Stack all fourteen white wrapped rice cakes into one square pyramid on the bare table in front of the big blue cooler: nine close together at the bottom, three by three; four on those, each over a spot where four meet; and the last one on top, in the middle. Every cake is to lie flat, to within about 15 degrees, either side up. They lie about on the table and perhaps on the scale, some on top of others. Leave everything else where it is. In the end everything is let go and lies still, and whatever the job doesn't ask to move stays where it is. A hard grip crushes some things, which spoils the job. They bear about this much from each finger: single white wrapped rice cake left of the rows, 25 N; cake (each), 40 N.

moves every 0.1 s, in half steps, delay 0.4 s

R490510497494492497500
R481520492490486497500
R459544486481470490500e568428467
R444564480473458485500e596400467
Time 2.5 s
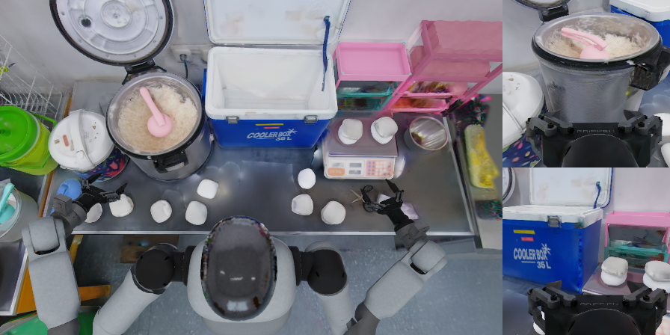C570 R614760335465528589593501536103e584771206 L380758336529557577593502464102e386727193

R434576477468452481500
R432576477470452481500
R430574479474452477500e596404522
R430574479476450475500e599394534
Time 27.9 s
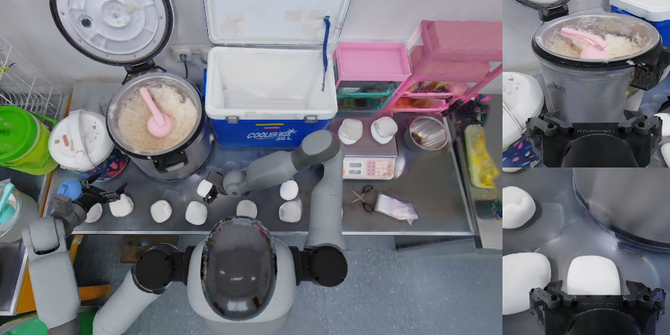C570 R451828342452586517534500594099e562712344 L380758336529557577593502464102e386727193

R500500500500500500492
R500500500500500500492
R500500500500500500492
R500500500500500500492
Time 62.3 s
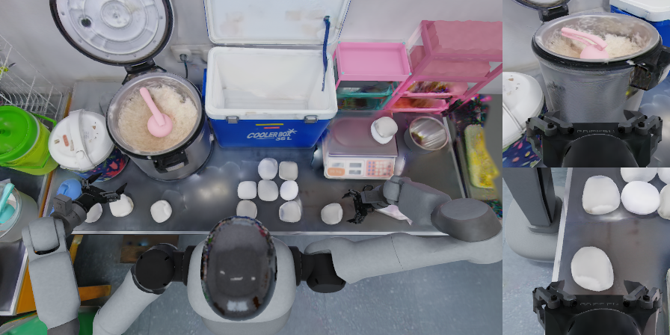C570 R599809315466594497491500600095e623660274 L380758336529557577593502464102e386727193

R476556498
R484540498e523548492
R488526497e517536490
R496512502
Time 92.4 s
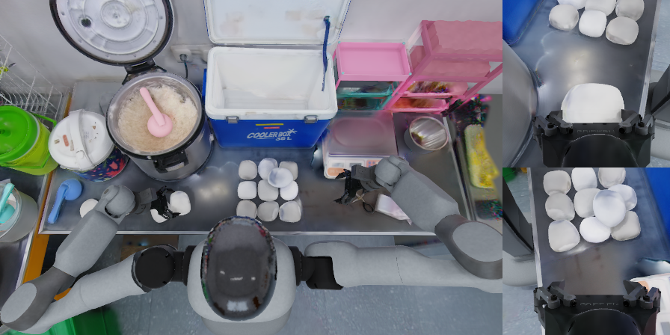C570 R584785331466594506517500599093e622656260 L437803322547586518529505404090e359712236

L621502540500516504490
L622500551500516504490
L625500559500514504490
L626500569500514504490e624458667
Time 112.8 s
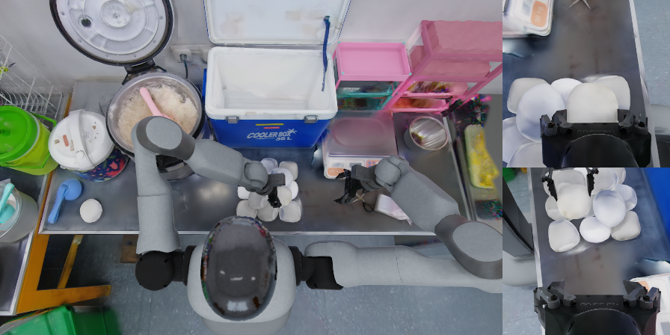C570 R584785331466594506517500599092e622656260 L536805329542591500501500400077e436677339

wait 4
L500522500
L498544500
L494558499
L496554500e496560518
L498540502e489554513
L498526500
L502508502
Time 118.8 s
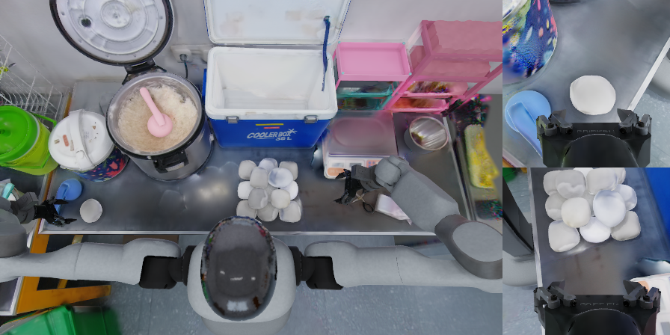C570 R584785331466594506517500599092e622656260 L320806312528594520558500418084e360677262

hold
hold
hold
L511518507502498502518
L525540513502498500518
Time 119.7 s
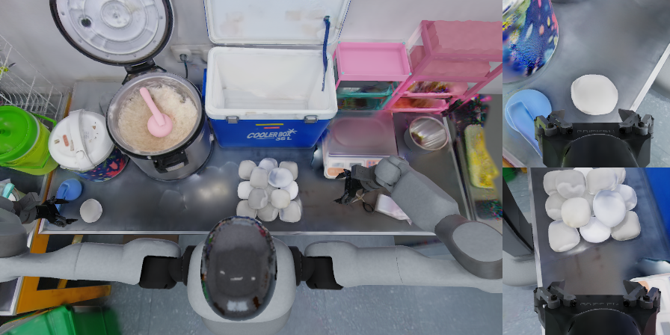C570 R584785331466594506517500599092e622656260 L321809312527594521559501419093e360678262

L513538509
L507524507
L502510504
hold
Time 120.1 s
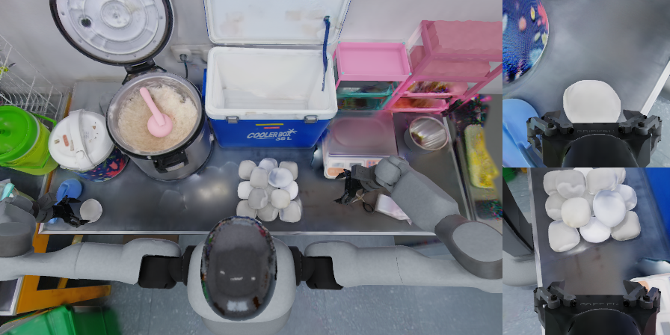C570 R584785331466594506517500599092e622656260 L327823315528594520558500418101e357685263

hold
hold
hold
L500502500502498500477
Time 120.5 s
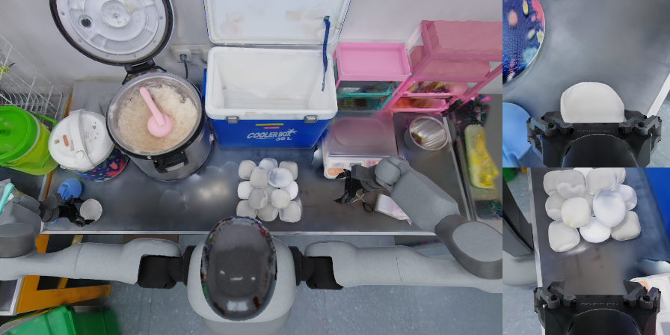C570 R584785331466594506517500599092e622656260 L328826316528594520558500418101e357689263

L500502500502498500477
L502500496500500500483
L502500498500500500492
L502480498500500498493
L502460498500500498493
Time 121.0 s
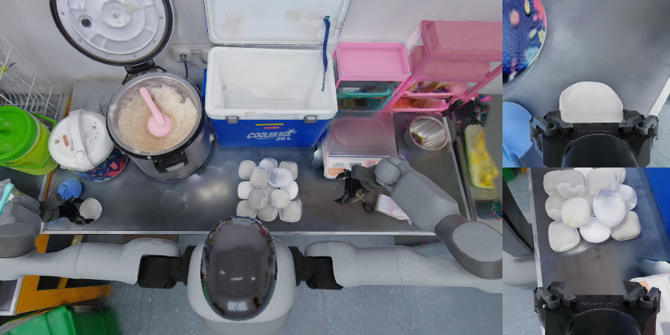C570 R584785331466594506517500599092e622656260 L328826316528594521558501419087e357688263

L532434497500506502493
L569422491500510502490
L614438485498514500490
L637460482496516498490
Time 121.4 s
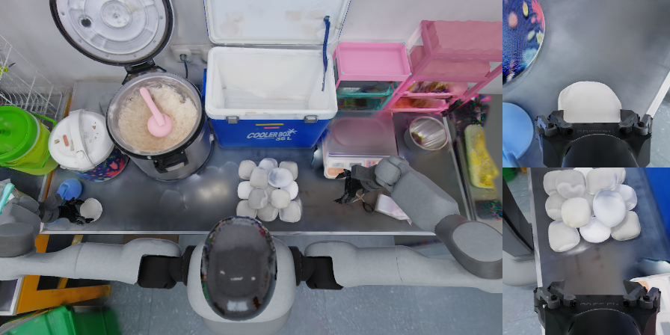C570 R584785331466594506517500599092e622656260 L329823315529594520558500419086e358683263

L652472487496516496504
L648474491498516496500
L647474497498516496490
L645476497498516498490e537448508
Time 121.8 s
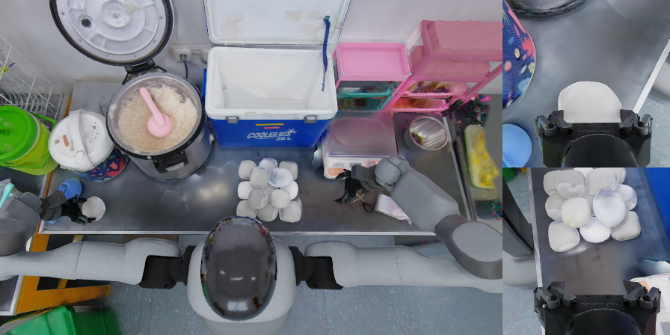C570 R584785331466594506517500599092e622656260 L342810313527595517552500415085e364668262

L647478501500516498504e535456512
L647480497498516498500
L647482501498516496490
L644482505498516496490
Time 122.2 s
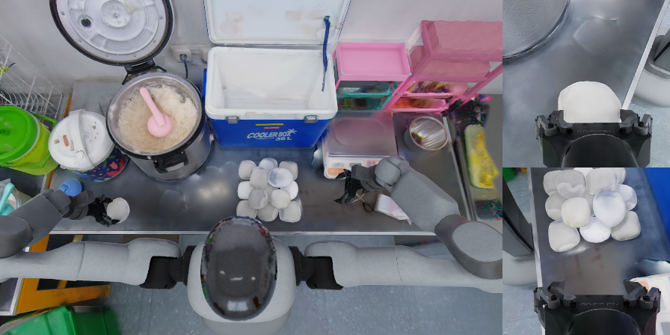C570 R584785331466594506517500599092e622656260 L374805312530595512542498409085e372655262

L642482506498514498504
L642482508500514498500
L640484510500514496490
L637486512500512496490
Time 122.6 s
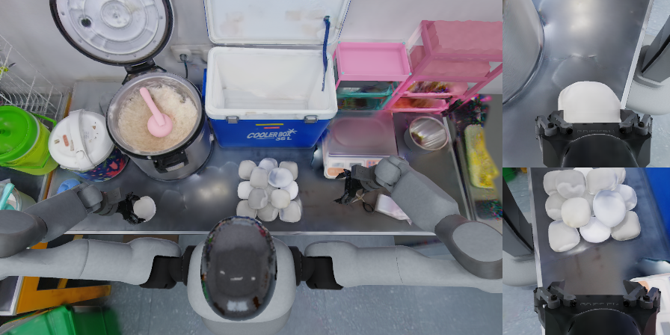C570 R584785331466594506517500599092e622656260 L398802312532594508533497406085e376650263

L621488514500512498504
L609488511500512498500
L595490514502510498490
L589490513502508498490
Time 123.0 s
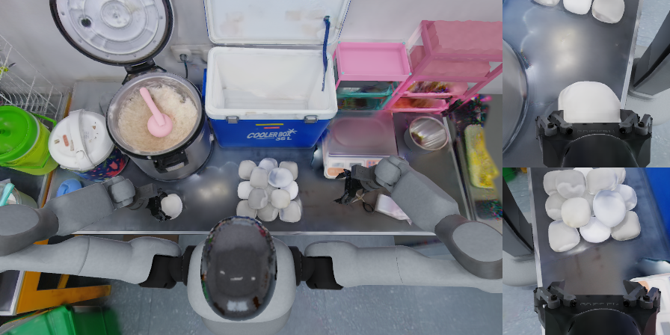C570 R584785331466594506517500599092e622656260 L429799315533594504524496403085e374653269

L587492515500508498504
L589492515500508498500e539496590
L598492522502508498490e567480609
L612494527502510500490
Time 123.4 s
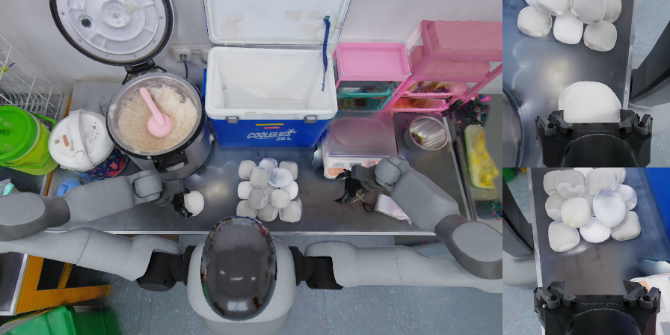C570 R584785331466594506517500599092e622656260 L449797318534594502518496402085e373660280

L623494533502512500504
L629492537502512498500
L630492543504510498490e625484591
L630494547504508500490e633482576
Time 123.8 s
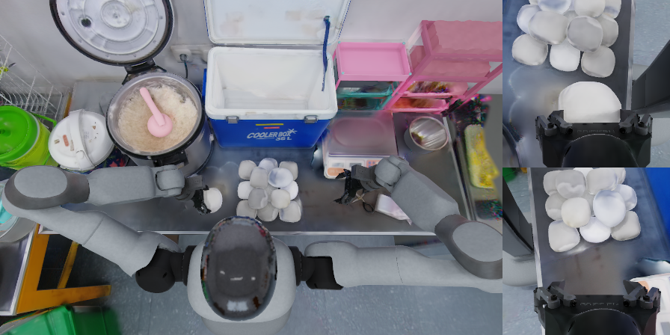C570 R584785331466594506517500599092e622656260 L467796321535594501514496401085e381660297

L629494551506508501504
L629496557506506499500
L615496556506504499490
L601498552504504498490
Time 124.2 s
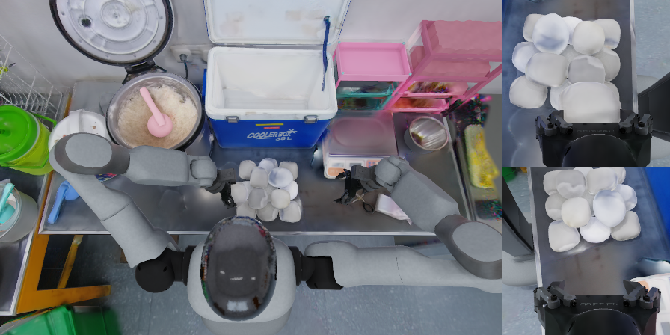C570 R584785331466594506517500599092e622656260 L496794328535594498506496400085e406658319

L570498539504502500504
L545500529
L520500516502500500490
L507500507
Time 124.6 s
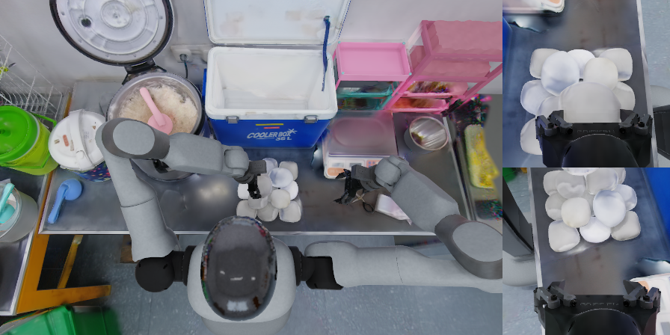C570 R584785331466594506517500599092e622656260 L519794337535594499501499400085e425660329

L502498502500500500504
hold
L502498502500500500490
hold
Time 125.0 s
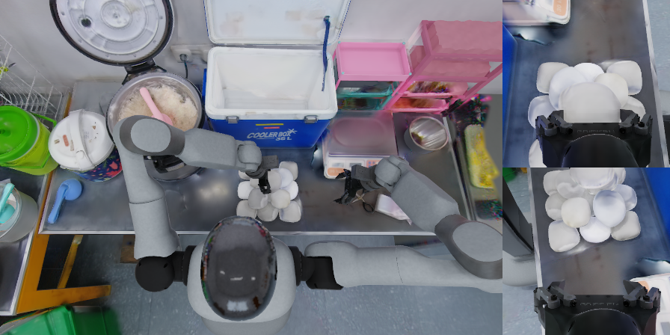C570 R584785331466594506517500599092e622656260 L525794341535594500501500400085e432661331

L502500502502500500504
hold
L500500498500500500490
hold
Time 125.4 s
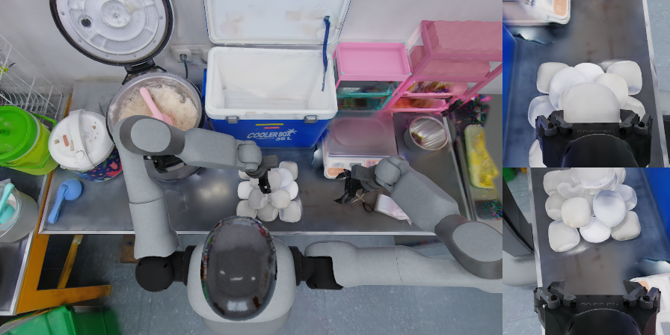C570 R584785331466594506517500599092e622656260 L525794341534594500501500400085e432661331

L500498500500500500504
hold
L500500500500500500490
hold
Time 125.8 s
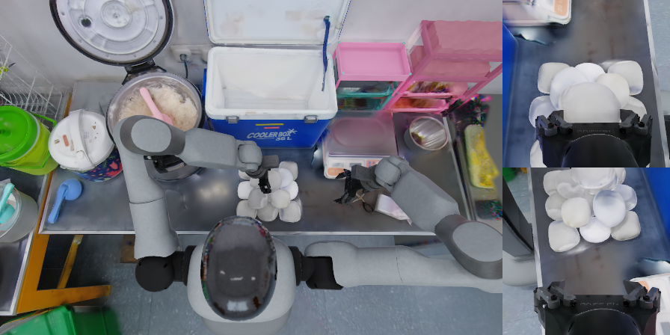C570 R584785331466594506517500599092e622656260 L525794341534594501501500400085e432661331

L500500500500500500504
L498524498
L498546496500500500490
L496556496
